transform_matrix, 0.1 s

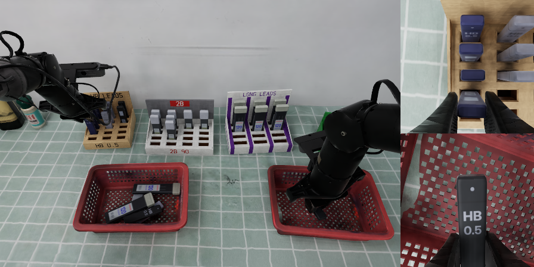R 281 -194 67, 0 -4 -100, 29 -96 4, 17. L 516 321 92, 41 2 -91, 4 -100 0, 17. Camera 18 26 553, 68 1 -73, 0 -100 -2
right matrix: 0.956 0.292 -0.003 0.281 0.292 -0.956 -0.041 -0.194 -0.015 0.038 -0.999 0.067; gripper: 0.017
left matrix: 0.911 0.045 0.410 0.516 0.040 -0.999 0.020 0.321 0.410 -0.002 -0.912 0.092; gripper: 0.017

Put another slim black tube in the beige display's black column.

right matrix: 0.954 0.300 0.001 0.282 0.300 -0.953 -0.048 -0.194 -0.014 0.046 -0.999 0.095; gripper: 0.000
left matrix: 0.910 0.039 0.413 0.517 0.033 -0.999 0.021 0.319 0.413 -0.006 -0.911 0.084; gripper: 0.000
